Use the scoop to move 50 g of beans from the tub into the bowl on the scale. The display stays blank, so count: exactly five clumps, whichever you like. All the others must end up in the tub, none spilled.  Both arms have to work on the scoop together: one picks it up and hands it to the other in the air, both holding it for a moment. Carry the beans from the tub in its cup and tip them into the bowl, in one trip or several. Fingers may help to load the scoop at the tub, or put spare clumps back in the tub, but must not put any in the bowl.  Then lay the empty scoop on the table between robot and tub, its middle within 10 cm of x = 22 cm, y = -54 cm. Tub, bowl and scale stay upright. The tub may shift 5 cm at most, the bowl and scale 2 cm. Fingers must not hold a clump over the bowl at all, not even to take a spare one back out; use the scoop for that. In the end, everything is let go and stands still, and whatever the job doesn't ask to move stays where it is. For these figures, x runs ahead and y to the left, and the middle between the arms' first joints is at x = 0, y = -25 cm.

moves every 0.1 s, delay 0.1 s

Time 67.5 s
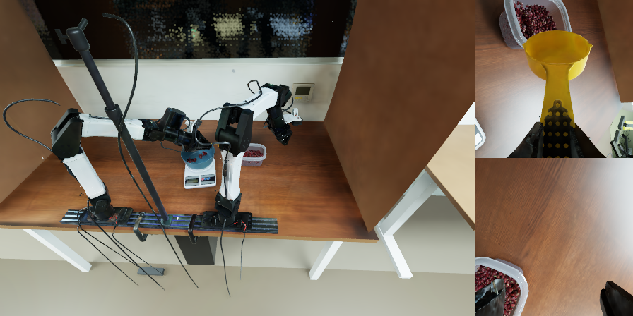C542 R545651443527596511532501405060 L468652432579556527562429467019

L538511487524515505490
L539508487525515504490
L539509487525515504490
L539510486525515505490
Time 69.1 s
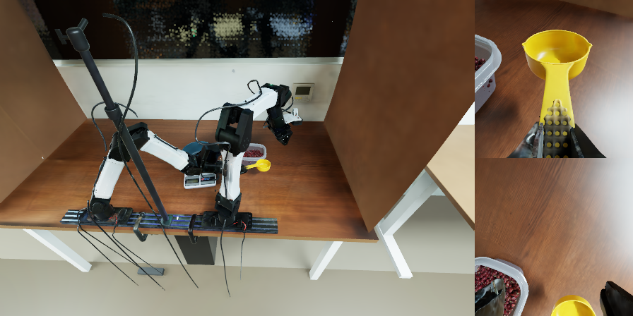C542 R545651443527596511532501405060 L506677422588537528533493406019

L490545492506500503490
L491539492503500502490
L490539491501500504490
L490534491500500504490
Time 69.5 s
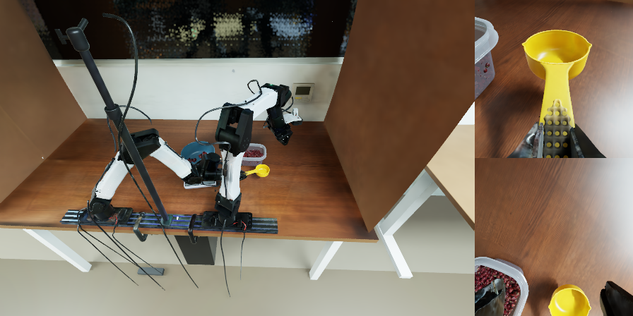C542 R545651443527596511532501405060 L505686422589534530533499406018

L491527491500500503490
L491523491500500503490
L491521491499500504490
L491520491499500504532
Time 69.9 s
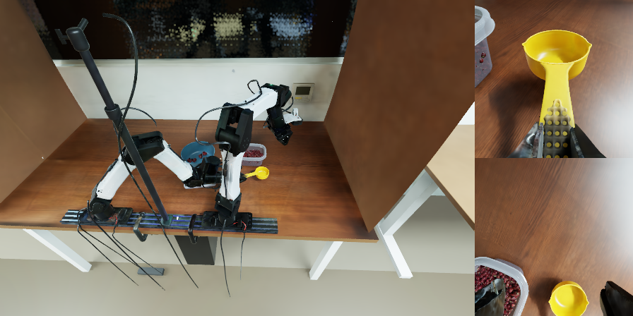C542 R545651443527596511532501405060 L505689422589533531533499405018

L491519491499500504532
L491519491499500504520
L491519491499499504500
L493516492499499504500
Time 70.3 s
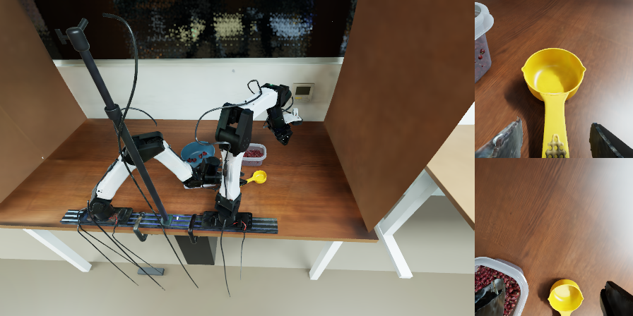C542 R545651443527596511532501405060 L505691422589534530532499405049

L496510495
L498503499
hold
L496491500
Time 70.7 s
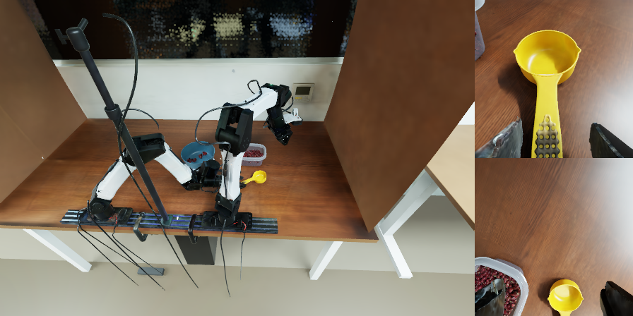C542 R545651443527596511532501405060 L503694420588536531533500406049

L495482499
L492462498
L492437498501500496500
L495416498502500492500
